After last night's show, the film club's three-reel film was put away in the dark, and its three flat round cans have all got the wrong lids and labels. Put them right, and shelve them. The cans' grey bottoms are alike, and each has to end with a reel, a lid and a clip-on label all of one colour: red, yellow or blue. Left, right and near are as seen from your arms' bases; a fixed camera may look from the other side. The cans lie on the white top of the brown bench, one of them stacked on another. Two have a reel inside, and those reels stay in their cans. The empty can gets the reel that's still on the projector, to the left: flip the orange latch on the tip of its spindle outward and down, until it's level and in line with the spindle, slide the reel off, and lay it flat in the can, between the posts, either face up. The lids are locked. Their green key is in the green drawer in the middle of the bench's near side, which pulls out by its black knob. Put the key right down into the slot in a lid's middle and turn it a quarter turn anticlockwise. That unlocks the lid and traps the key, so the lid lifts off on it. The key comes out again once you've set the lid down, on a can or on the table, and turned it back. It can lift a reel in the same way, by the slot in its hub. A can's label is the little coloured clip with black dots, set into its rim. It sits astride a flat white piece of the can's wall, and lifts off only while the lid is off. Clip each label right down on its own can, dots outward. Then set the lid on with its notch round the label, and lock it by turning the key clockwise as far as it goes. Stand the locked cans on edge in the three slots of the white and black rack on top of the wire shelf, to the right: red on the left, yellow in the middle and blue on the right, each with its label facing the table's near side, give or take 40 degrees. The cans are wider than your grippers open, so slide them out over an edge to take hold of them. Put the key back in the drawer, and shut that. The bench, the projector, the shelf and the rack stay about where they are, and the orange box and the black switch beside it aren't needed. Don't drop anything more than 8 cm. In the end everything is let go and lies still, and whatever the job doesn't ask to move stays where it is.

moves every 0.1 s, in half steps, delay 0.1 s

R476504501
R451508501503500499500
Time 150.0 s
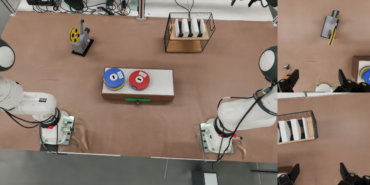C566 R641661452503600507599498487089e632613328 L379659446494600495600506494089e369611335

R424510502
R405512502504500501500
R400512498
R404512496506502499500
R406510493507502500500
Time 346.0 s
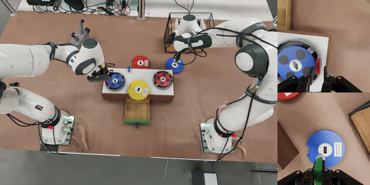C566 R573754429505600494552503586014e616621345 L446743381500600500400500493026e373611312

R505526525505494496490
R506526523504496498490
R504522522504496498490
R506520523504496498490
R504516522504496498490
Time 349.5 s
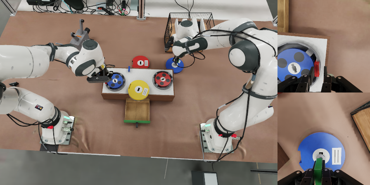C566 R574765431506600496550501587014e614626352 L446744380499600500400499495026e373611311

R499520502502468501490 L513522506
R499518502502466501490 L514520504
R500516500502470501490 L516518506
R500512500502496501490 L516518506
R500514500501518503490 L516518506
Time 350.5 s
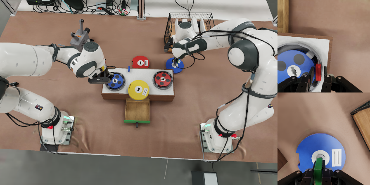C566 R574767431507600497551499586014e614627353 L447748380500600500400500496026e374611315

R501514498498508503490 L499498504
R501514498498506503490 L498498503
R501514498498506503490 L496498502
R501514498498506503490 L496498502
R501514498498506503490 L497498501
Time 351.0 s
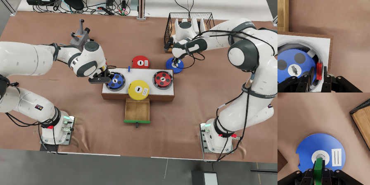C566 R574767431507600497553499585014e614627353 L448748380500600500400500496026e375611316

R501514498498506503490
R501514498498504503490
R501514498
R501514498
R501514498
R501514498
R501514498
R501514498
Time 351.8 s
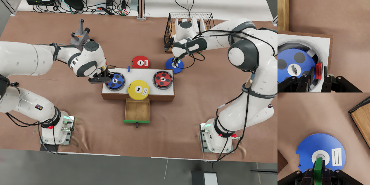C566 R574767431506600496555500583014e614627353 L447747380500600500400500495026e375611316

R501514498
R501514498
R501514498
R501514498
R501514498
R501514498500458500490 L498498499500502500474
R501512498500416500490 L498498499500502500474
R501512498500384500490 L500498500500502500475
R501512498502370501490 L498498499500502500489
R501512498502364501490 L498498499500500500489
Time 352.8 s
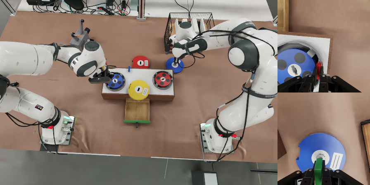C566 R574767432506600498519501598014e614627353 L448747380500600500400500496011e375611316

R501512498502362501490 L498498499501500498489
R501512496502360501490
R501512496502360501490
R501512496502360501490 L498472499
R502512494502360501490 L498448499
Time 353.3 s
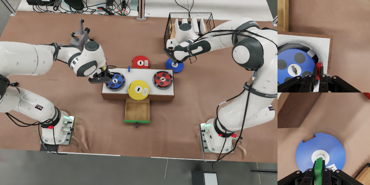C566 R573767432505600503436501577014e618627354 L447747380499600500400499496011e374611315

R502512494503402499490 L507420500
R502512494503442499490 L517402499
R500512493503472499490 L521416497
R498512492502482501490 L547446495498502496490
R499512490502486501490 L571476494
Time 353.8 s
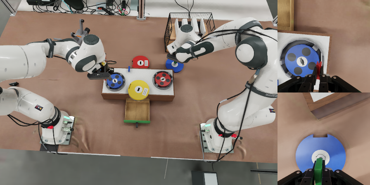C566 R574767433502600505408500539014e621626354 L449734381498600502400498496011e371611309

R499512490500488500490 L593498494
R501512488500492500490 L584510496494500498490
R501512488500494500490 L591518500493500500490
R502512489 L599520506493500500490
R502512489 L610518508493498500490
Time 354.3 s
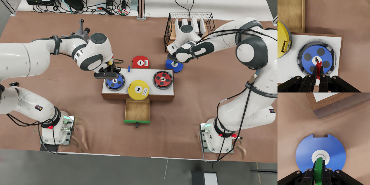C566 R573767433502600506407500537014e621626354 L460730380499600503400499498011e374611312

R502512489 L595518508494498498490
R502512489 L598518508492498497490
R502512489 L600520509491498499490
R502512489 L609518510493498500490
R502512489 L592518506493498500490
